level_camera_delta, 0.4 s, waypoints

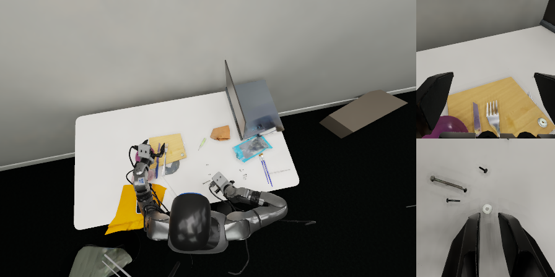R 42 1025 124, -39 81 44, 72 -2 69, 18. L -265 888 291, 22 32 92, 97 -3 -22, 82. Camera 1056, -1 94 33, 100 1 0

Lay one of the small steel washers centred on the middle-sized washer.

R493519506500500500499 L500500500
